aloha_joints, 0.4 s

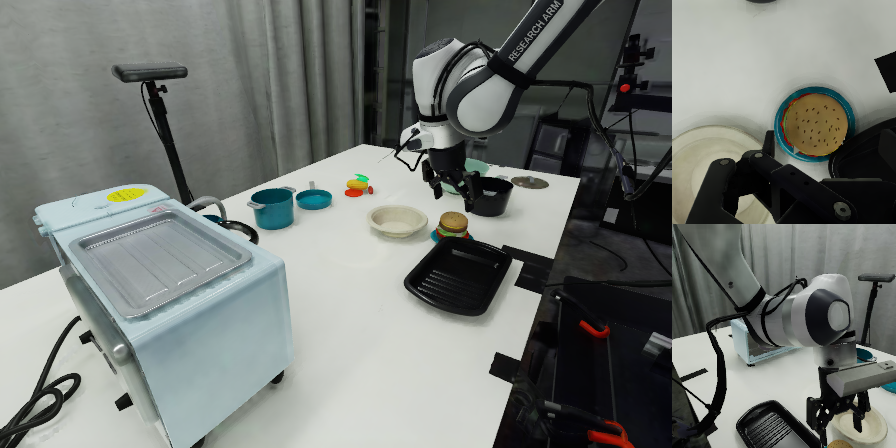R joints -39 11 17 -133 -33 138 -61, 445 -244 99, -16 -29 -94, -89 45 1, 88. Camera 289 507 431, 48 -74 -46, -85 -53 -3
[-0.686, 0.198, 0.297, -2.321, -0.573, 2.401, -1.057, 1.00]

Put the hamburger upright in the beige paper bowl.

[-0.758, 0.238, 0.289, -2.391, -0.599, 2.611, -1.307, 1.00]
